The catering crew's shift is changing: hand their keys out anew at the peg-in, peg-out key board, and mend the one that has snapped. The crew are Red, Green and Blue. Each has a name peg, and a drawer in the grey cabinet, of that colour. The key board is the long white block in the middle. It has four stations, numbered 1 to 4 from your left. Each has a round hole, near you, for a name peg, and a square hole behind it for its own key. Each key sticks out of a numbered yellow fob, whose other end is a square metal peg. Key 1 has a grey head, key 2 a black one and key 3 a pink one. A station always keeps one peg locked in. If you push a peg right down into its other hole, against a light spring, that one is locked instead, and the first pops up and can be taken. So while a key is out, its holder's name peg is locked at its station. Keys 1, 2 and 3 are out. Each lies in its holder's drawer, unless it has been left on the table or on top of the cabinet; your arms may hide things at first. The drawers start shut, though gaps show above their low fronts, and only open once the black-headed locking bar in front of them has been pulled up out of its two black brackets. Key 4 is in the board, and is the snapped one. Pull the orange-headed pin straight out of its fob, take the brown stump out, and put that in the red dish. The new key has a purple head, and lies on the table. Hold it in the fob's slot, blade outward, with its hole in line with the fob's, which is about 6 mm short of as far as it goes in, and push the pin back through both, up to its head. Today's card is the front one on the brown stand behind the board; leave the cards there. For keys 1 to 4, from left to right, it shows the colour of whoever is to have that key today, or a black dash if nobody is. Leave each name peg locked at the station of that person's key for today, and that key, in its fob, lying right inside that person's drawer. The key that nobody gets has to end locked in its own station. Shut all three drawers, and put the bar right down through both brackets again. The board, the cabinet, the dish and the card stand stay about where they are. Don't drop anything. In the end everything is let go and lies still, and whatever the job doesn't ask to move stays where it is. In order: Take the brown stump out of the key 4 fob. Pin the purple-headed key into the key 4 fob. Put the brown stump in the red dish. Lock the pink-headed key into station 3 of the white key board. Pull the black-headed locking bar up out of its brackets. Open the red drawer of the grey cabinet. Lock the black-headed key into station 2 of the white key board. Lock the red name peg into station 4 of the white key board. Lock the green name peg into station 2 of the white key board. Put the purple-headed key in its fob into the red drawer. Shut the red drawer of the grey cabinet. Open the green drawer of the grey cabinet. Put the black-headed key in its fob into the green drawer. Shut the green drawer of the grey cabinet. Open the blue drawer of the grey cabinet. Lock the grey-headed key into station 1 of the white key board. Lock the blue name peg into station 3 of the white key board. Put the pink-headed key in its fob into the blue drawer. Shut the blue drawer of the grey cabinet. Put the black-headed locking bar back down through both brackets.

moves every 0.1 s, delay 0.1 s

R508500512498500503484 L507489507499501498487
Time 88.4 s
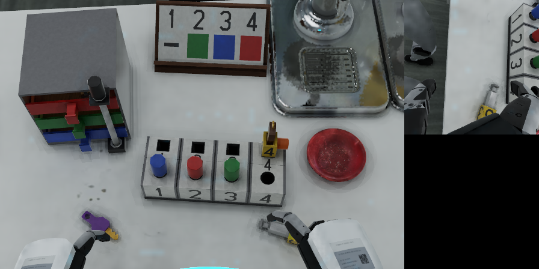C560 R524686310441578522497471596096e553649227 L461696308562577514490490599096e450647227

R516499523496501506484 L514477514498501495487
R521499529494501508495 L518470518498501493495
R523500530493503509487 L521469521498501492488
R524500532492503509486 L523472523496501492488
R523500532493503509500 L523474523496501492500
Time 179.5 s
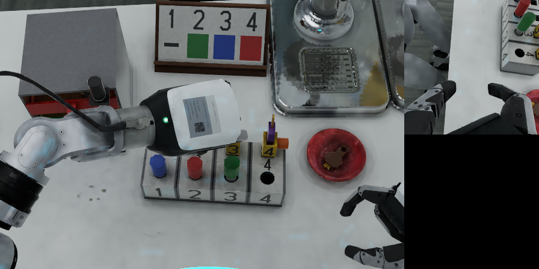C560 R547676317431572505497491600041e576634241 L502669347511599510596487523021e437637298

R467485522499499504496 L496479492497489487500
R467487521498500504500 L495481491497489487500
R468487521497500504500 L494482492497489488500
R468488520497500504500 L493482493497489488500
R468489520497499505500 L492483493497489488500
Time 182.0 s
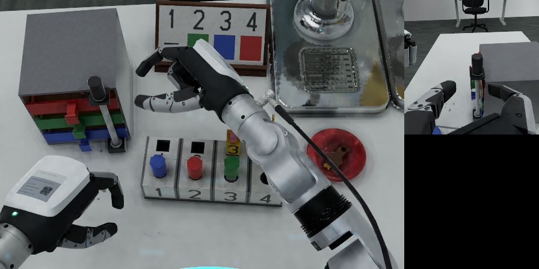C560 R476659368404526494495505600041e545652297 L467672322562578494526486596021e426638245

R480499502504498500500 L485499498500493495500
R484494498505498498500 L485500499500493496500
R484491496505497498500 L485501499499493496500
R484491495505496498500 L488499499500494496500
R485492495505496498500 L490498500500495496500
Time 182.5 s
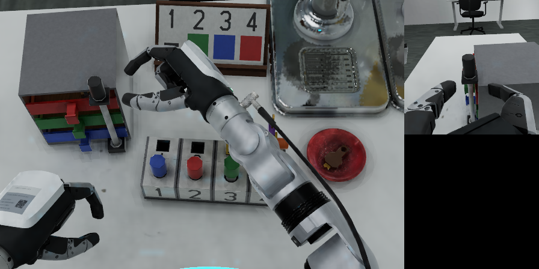C560 R472662370403524496497505600041e539652298 L460675319566575496516490598021e428637241

R486492496505497498500 L491498500501496497500
R486490495505497498500 L491498501501496498500
R486490495505496498500 L492498500501496498500
R486490495505496498500 L492497501501496497500
R486490495505496498500 L494496501501497497500
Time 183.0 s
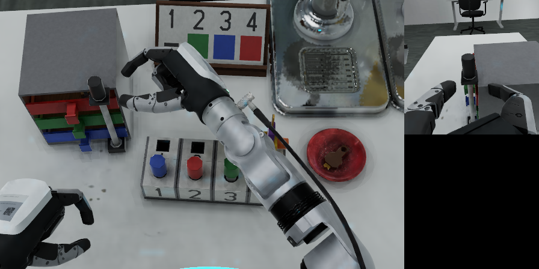C560 R471663370403525496497505600041e538652298 L457677318568573497512493599021e429637239

R487490495505496498500 L495495502502498498500
R488489495505496498500 L497494503502498499500
R488489495505496499500 L498494503
R488489495505496499500 L499494503502498499500
R488489495505496499500 L499494503
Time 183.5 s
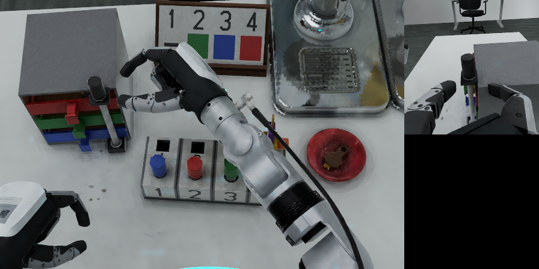C560 R470663370403525496497505600041e538652299 L456677318569572498510494599021e429637239

R490491495504497499500 L499495503
R495495497503498499500 L499497502
R498497499
R499498499
hold
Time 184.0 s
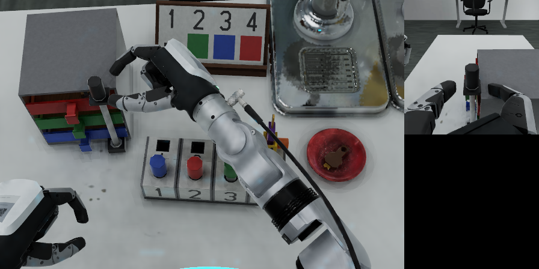C560 R467661369404526493494501600041e537651299 L456676319570572500509492599021e429637239

hold
hold
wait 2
R494503500
R489504499
R489506501
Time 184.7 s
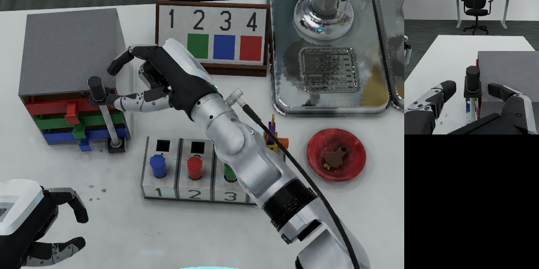C560 R466660369404526493493501600041e536651299 L456676319570572500509492599021e429637239

R490504500
R492503500
R495503500
R495503500
R493502500
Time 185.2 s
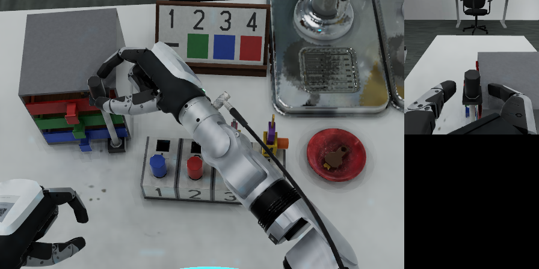C560 R462662369404526494494501600041e533650300 L456676319570571500509492599021e429637239

R492503500
R494503500
R497502500
R498501500
R498501499500500500461
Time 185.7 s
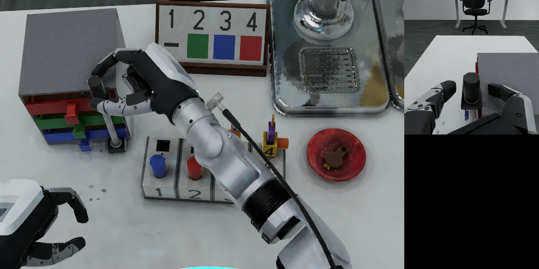C560 R460662369404526494494501600041e531650300 L456676319570571500509492599021e429637239

R499501499500500500461
R499500499500500500487
R499501499500500500487
R499501499500500500487
hold
hold
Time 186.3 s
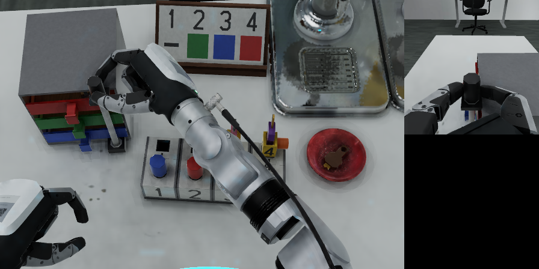C560 R460662369404526494494501600019e531650300 L456676319570571500509492599021e429637239

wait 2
R500491500
R500482500
R500465500
R500452501
R499444500
R500444500
